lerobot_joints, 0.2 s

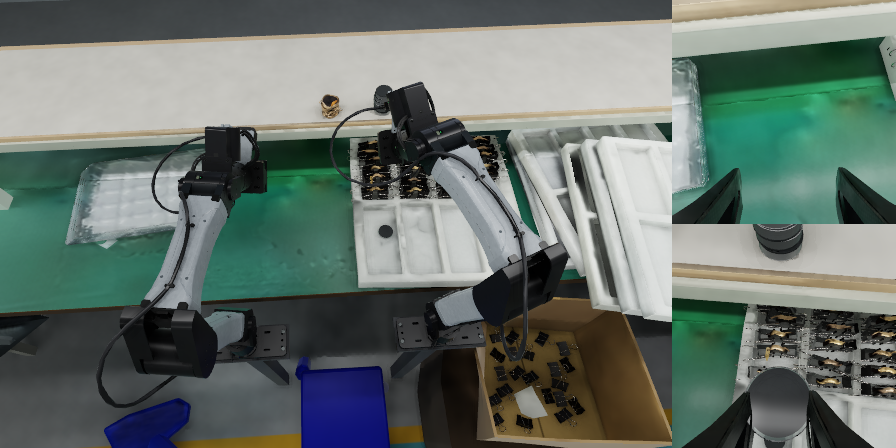R joints 21 78 84 -56 11 11, 346 -136 285, 65 4 -76, 8 -100 2, 33. L joints -7 67 63 -42 0 -1, 331 189 237, 68 -8 -73, -12 -99 1, 57. Camera -190 24 918, 48 -3 -88, -6 -100 0
{"right_j1.pos": 20.6, "right_j2.pos": 78.5, "right_j3.pos": 83.5, "right_j4.pos": -55.6, "right_j5.pos": 11.3, "right_j6.pos": 11.3, "right_grip.pos": 34, "left_j1.pos": -7.2, "left_j2.pos": 67.4, "left_j3.pos": 62.6, "left_j4.pos": -42.0, "left_j5.pos": 0.0, "left_j6.pos": -0.6, "left_grip.pos": 58}

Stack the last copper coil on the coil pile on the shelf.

{"right_j1.pos": 15.0, "right_j2.pos": 94.3, "right_j3.pos": 111.6, "right_j4.pos": -65.3, "right_j5.pos": 1.9, "right_j6.pos": 2.0, "right_grip.pos": 30, "left_j1.pos": 5.5, "left_j2.pos": 57.7, "left_j3.pos": 47.9, "left_j4.pos": -37.2, "left_j5.pos": 1.3, "left_j6.pos": 1.3, "left_grip.pos": 59}
